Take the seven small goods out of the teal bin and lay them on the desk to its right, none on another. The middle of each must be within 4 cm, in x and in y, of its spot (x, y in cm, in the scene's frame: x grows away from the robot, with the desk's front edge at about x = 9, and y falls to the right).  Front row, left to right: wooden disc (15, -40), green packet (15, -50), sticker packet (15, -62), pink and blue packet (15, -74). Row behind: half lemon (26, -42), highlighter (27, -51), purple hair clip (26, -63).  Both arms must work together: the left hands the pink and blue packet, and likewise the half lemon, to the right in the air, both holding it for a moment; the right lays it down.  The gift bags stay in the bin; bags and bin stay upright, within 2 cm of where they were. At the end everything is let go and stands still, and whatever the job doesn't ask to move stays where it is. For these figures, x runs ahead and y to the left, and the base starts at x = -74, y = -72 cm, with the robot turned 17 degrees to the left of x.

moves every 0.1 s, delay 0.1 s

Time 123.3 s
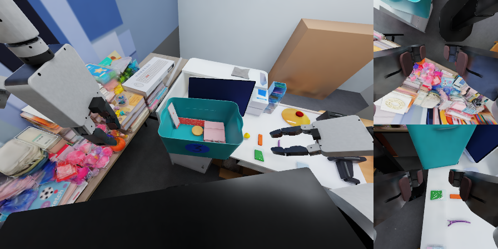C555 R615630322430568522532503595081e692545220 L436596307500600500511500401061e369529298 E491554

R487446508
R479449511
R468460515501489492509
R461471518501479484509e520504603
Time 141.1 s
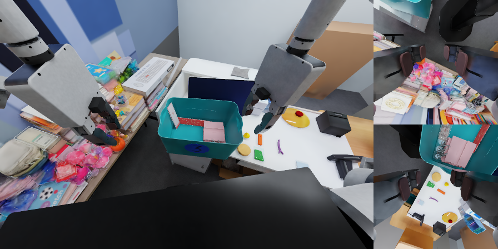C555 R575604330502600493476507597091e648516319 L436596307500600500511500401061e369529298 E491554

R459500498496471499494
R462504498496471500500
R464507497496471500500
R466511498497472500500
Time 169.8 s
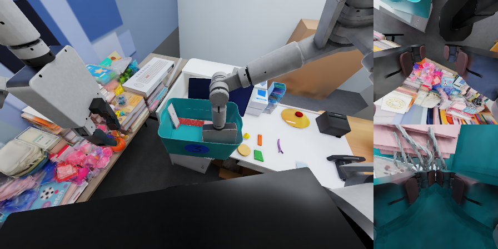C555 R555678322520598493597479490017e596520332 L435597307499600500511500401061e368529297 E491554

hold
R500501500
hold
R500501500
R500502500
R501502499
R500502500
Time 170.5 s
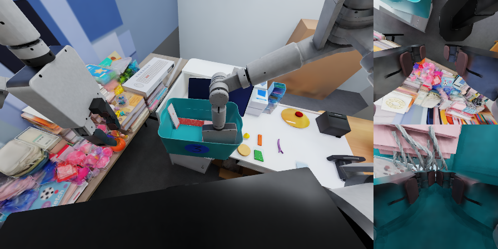C555 R555679322520598493597479490017e596520332 L435597307499600500511500401061e368529297 E491554

hold
R500501500
R500502500
R500502499
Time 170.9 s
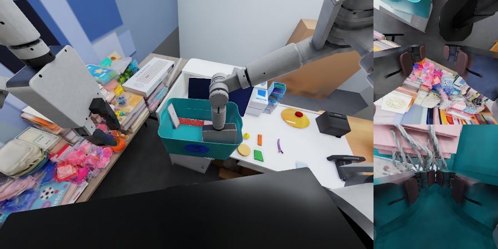C555 R555680322520598493597479490017e596520332 L435597307499600500511500401061e368529297 E491554

R500501500
R500501500
R500502500
R500500500
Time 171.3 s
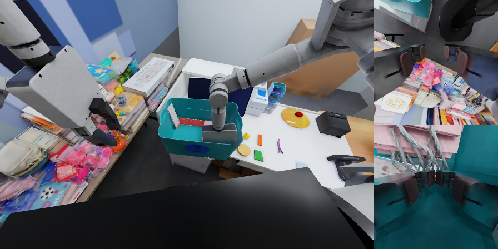C555 R555680322520598493597479490017e596521333 L435597307499600500511500401061e368529297 E491554

R500500500
R500500500
R500498500
R500497500
hold
R499499500
R498499500
R498499500
R498499500
R498499501500500501500
R498499501
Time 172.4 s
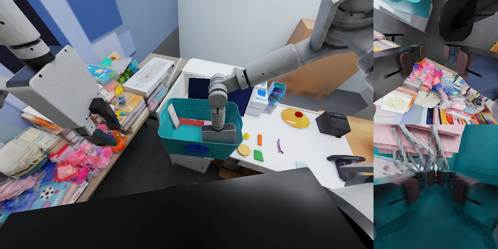C555 R554680322520598493597479490017e595521333 L435597307499600500511500401061e368529297 E491554

R498499500
R498500500
R498500500
R498500500501500501500
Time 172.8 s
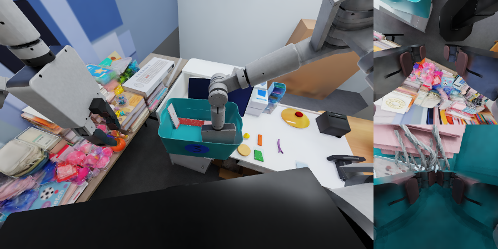C555 R553680322520598493597480490017e595521332 L435597307499600500511500401061e368529297 E491554

R498500501
R498500501
R497500500
R498500500
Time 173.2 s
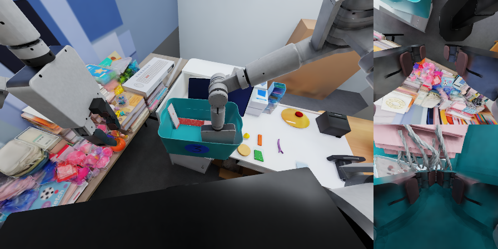C555 R552680322519598494598481490017e595520332 L435597307499600500511500401061e368529297 E491554

R498500500500500501500
R498500500
R498499500
R498499500
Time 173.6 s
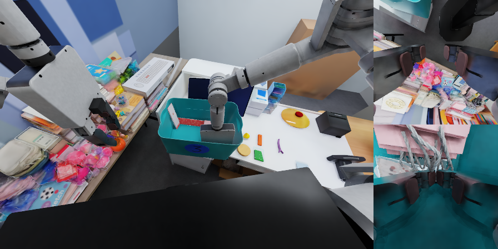C555 R551680323518598494598481490017e595520332 L435597307499600500511500401061e368529297 E491554

R497500501
R497500501500500501500
R497500500
hold
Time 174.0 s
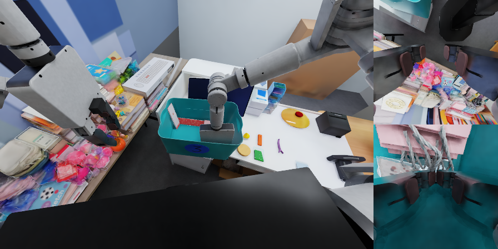C555 R550679323518598494598482489017e595520332 L435597307499600500511500401061e368529297 E491554

R498500500
R498500500
R498500500500500501500
R497500500
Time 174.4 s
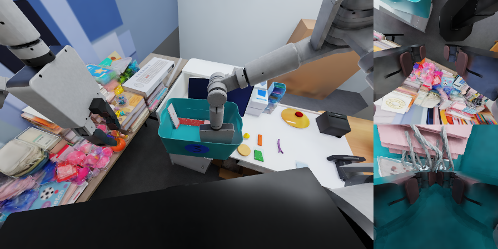C555 R549679323517598494598482489017e595520332 L435597307499600500511500401061e368529297 E491554

R497500501
R498500501
R498500500
R498500500500500501500
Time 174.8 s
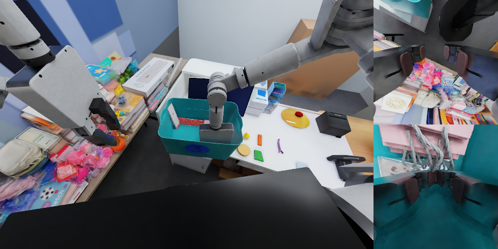C555 R548679323516598494598483489017e595521332 L435597307499600500511500401061e368529297 E491554

R498500500e504501501
R498500500
R497500500
R497500500
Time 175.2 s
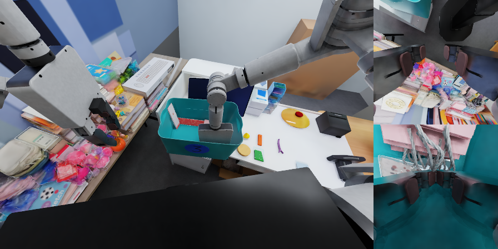C555 R547679323515599494598484489017e595521333 L435597307499600500511500401061e368529297 E491554

R497500500500500501500
R498500500
R498499500
R498499501
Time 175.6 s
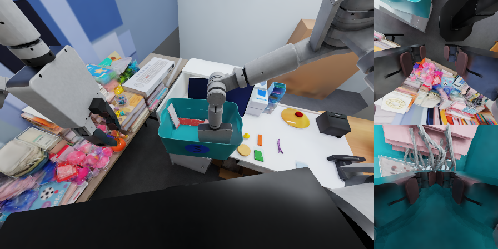C555 R546679323515599494598485489017e595521333 L435597307499600500511500401061e368529297 E491554

R498500501500500501500
R497500500
R498500500
R498500500
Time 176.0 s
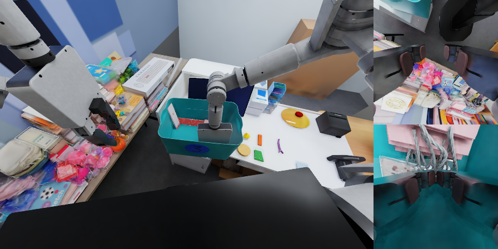C555 R546679324514599494598485489017e595521333 L435597307499600500511500401061e368529297 E491554

R498500500
R498500500500500501500
R497500500
R498500500
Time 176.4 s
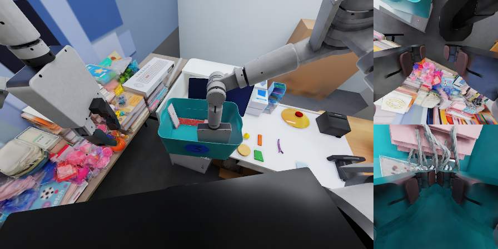C555 R544679324513599494598486489017e595521333 L435597307499600500511500401061e368529297 E491554

R498500501
R498500500
R497500500
R497500500501500501500
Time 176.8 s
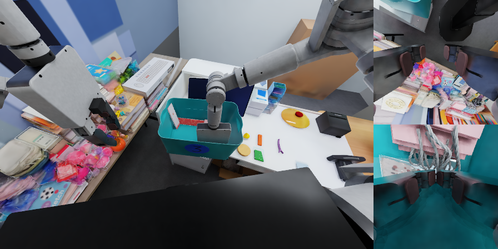C555 R544680324513599494598487489017e595522333 L435597307499600500511500401061e368529297 E491554

R498500500
R499499501
R498500501
R497500500
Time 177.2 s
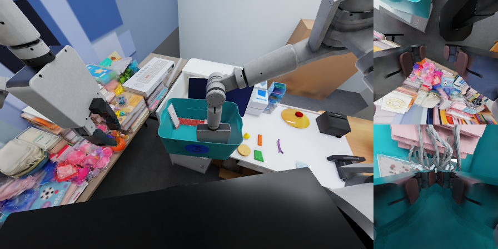C555 R543680323512599495599487489017e595522333 L435597307499600500511500401061e368529297 E491554

R497500500
R498500501
R498500500
R498500500
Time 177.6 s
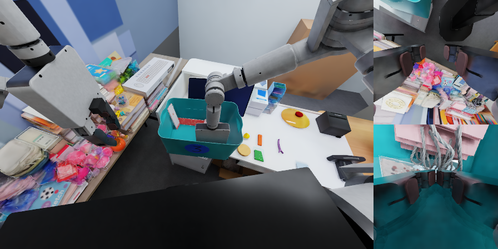C555 R542680324512599495599487489017e594522333 L435597307499600500511500401061e368529297 E491554

R498500501e503503502
R497500501e503504502
R497500499
R498499500
